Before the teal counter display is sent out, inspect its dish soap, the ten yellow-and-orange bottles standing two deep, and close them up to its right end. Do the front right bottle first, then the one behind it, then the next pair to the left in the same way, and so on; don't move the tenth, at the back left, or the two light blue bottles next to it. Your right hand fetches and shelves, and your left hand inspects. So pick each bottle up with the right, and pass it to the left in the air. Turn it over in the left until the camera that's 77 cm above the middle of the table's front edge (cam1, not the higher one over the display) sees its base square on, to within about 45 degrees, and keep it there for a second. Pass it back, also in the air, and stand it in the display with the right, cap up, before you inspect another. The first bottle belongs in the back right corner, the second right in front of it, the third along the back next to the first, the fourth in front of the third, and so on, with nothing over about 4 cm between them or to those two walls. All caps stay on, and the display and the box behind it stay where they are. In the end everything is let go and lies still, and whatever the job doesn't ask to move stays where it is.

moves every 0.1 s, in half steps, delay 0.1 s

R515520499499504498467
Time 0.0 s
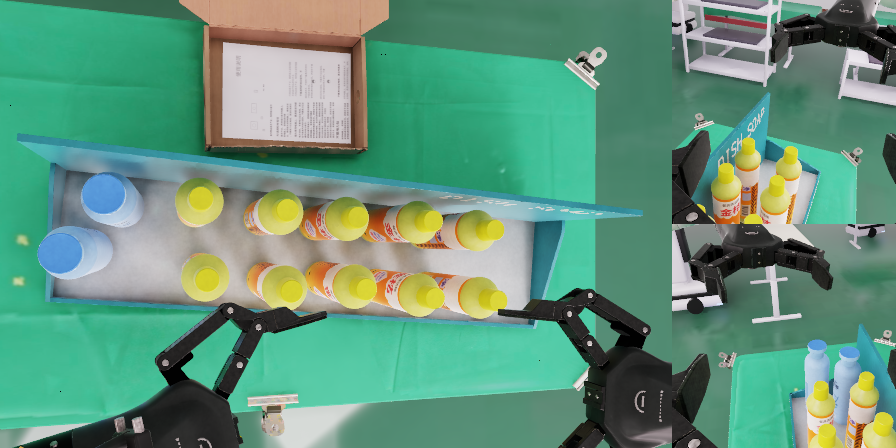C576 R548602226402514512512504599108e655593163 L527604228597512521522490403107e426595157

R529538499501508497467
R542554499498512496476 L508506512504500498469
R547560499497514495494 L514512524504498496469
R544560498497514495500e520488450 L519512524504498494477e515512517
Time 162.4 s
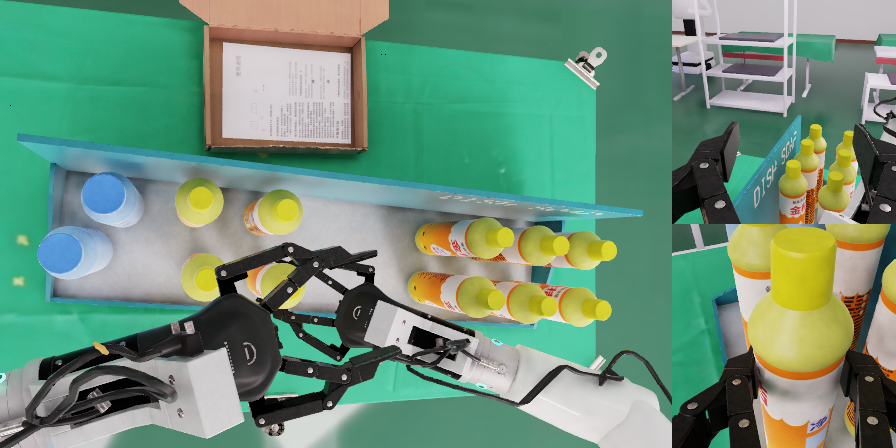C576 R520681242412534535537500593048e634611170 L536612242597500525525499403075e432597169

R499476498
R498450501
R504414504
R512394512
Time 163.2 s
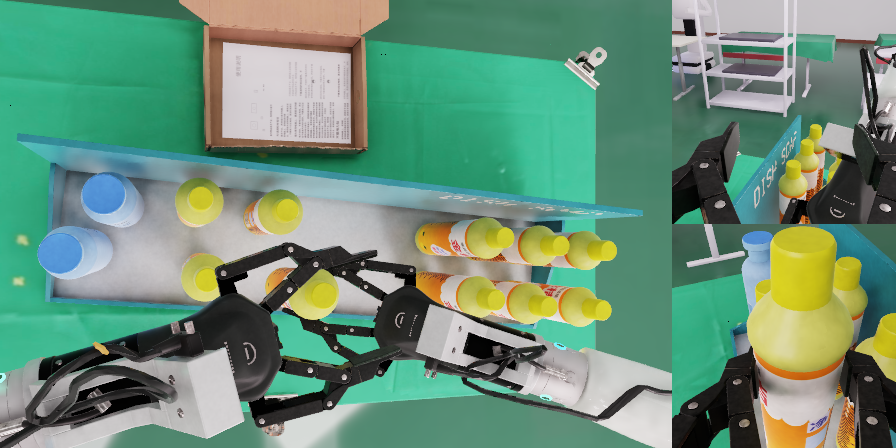C576 R525655242411534530532502595047e649594174 L536612242597500525525499403075e432597169

R552386523505492502490e535432507
R553388521504494500490
R548384516506494499490
R546382517504494500490
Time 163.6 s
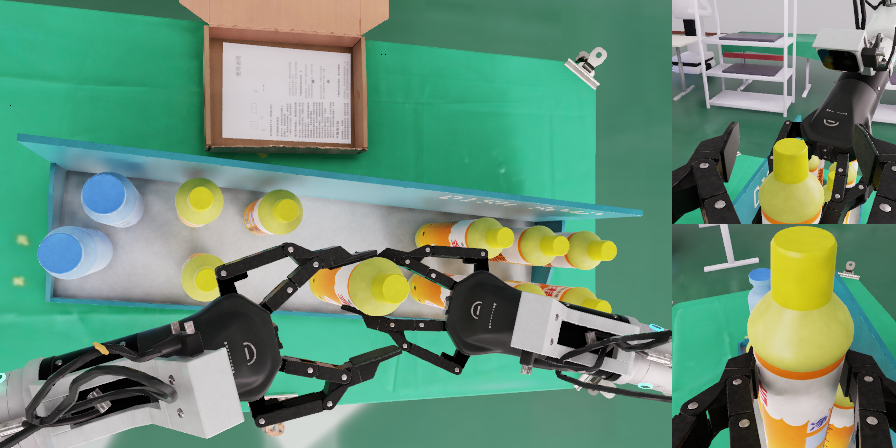C576 R535635244409533524526502596047e656580177 L536612242597500525525499403075e432597169

R541392515504496500490
R537400515504496498490
R529416510
R523424511
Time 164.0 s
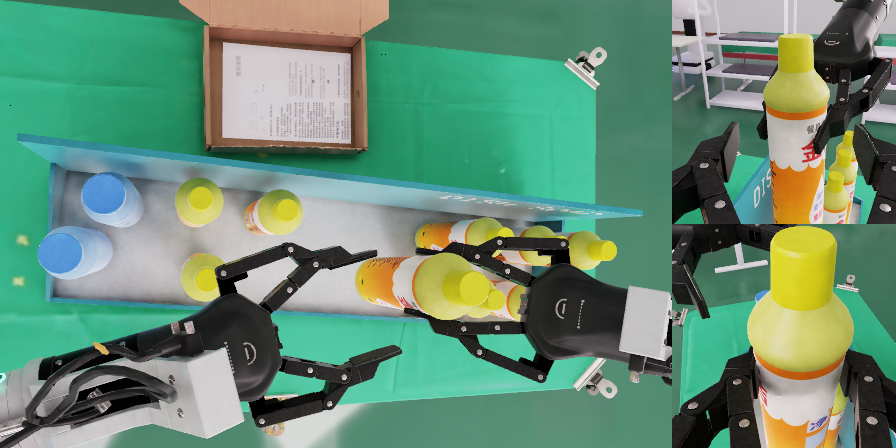C576 R543616245408534521523502597047e659569177 L536612242597500525525499403075e432597169

R513454509
R504478507
R500490504
R500490504
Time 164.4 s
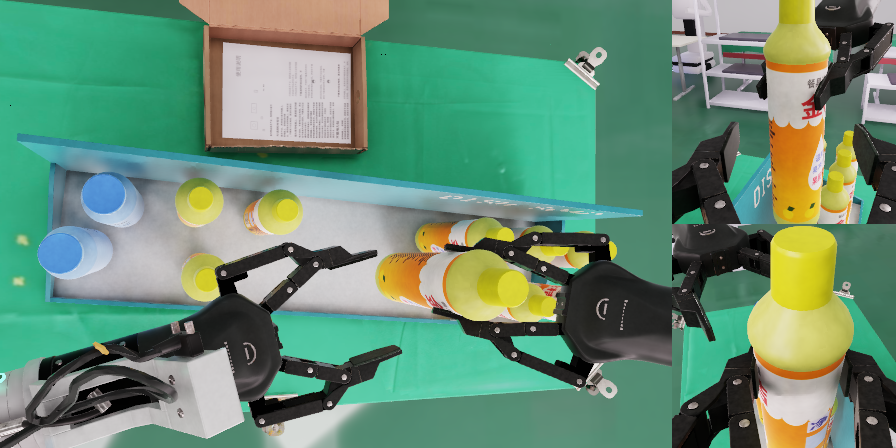C576 R545610246408534521522501597047e660565176 L536612242597500525525499403075e432597169

R500490504
R500490504
R500490504
R499492503
R499496503
hold
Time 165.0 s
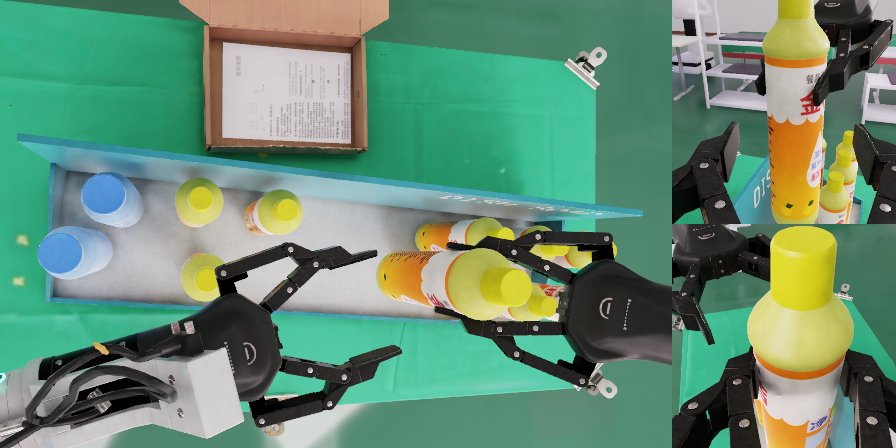C576 R545609246408534521523501597047e660565176 L536612242597500525525499403075e432597169

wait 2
L521522505
L539544512
L536536505
L547522505
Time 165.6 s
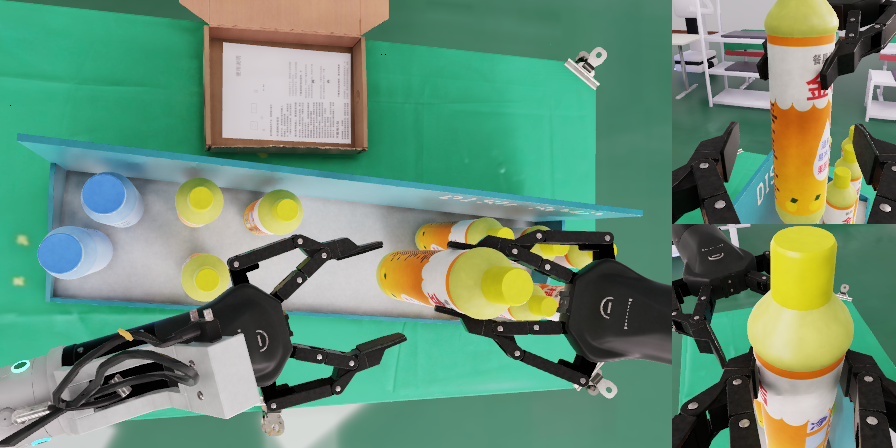C576 R545609246408534521523500597047e660565176 L539617244597501525525500403075e435600170

L560520513
L549514505
L544506503
L547506510
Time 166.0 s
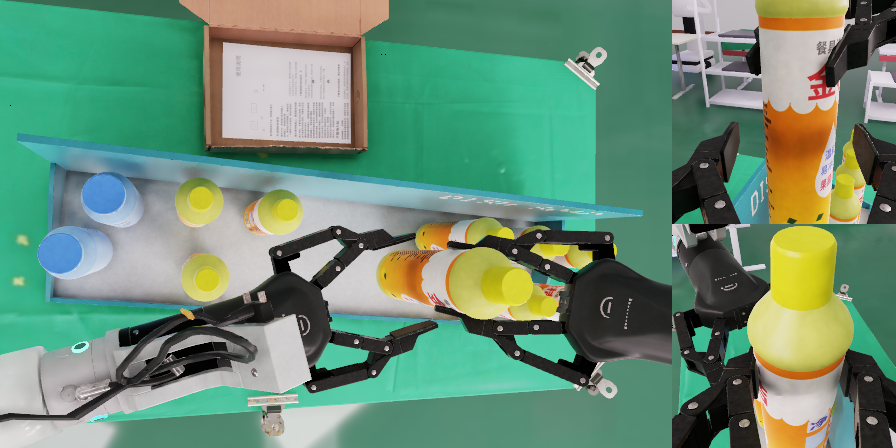C576 R545609246408534521523500597047e660565176 L548620246597500525525500403075e440603173

L538504504
L521500501
L509498500499502498460
L506498499500502500460
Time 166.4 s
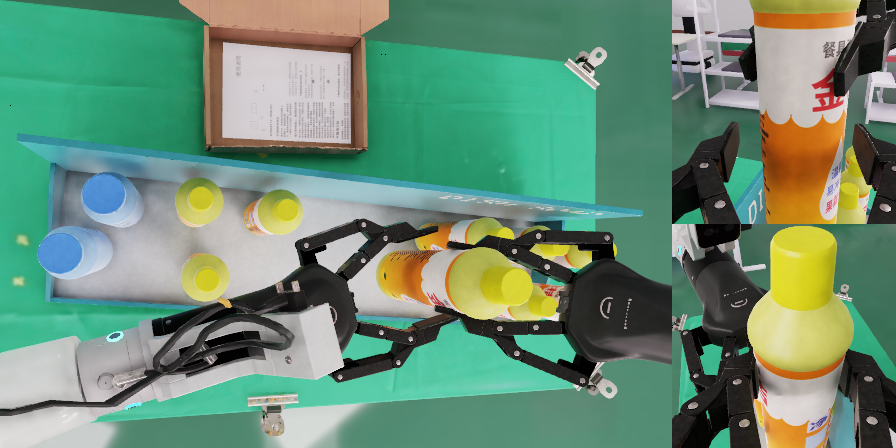C576 R545609246408534521523500597047e660565176 L553621247597500525525499403070e442604174

L504498498500500500468
R498500496 L503498501500500500485
R498500496 L502500499499500498486
R498500496 L502500499499500498487
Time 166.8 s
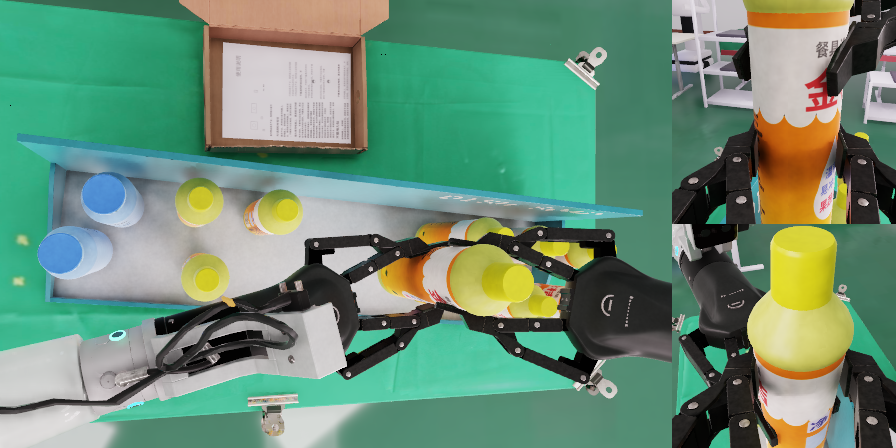C576 R545609247408534522523500597047e660565176 L554621247597500524524499403046e442604174

R498500496 L502500499500500500487
hold
R500500496500498500526
R500500496500498500526
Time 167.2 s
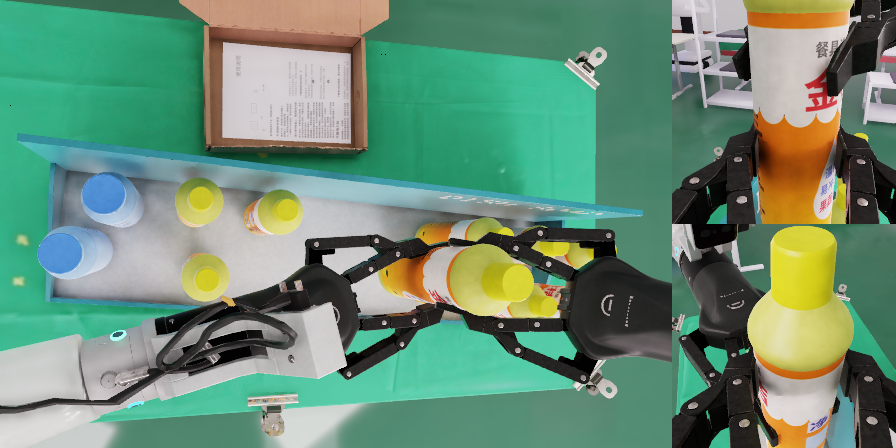C576 R545609247408533522523500597050e660565176 L554621247597500524524499403045e442604174

R507502496502498499519
R518508500501500497506 L500492500
R545508496 L500492500
R569506490 L500492500
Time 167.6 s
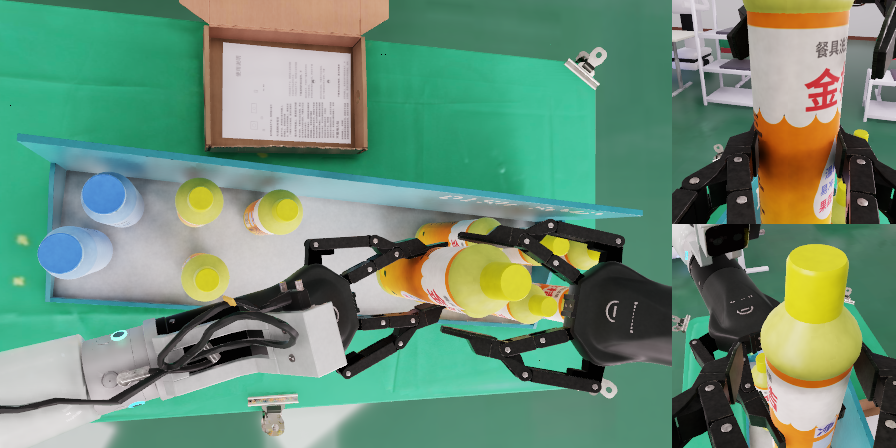C576 R546608245408533520521500598071e661565176 L554622247597501524524499403045e442604174

R554508496 L500494500
R555508497497504495500 L501496502
R566506494497502490500
R572504500499502489500
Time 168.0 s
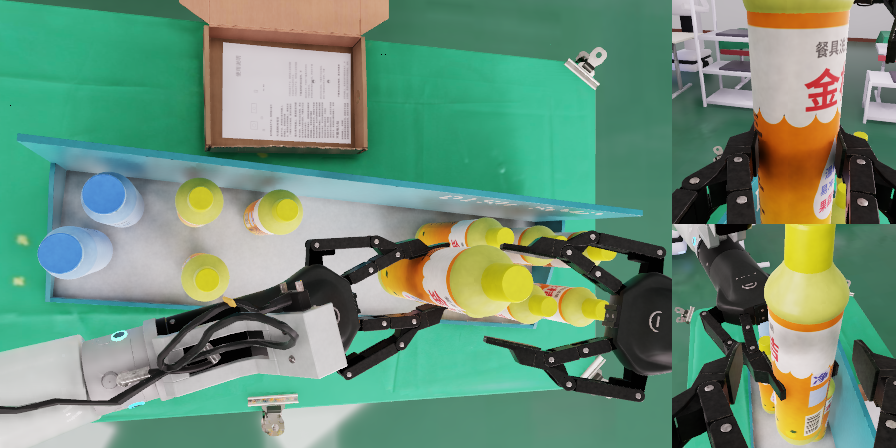C576 R557608243408535520521500598072e663563173 L554621247597501524524499403045e442604174

R557500503496502479500 L500498500469500491490
R548500503494502470500 L500498500441500485490
R530490507501500479500 L500502500462500492490
R524492508500500478500 L497502504445500487490
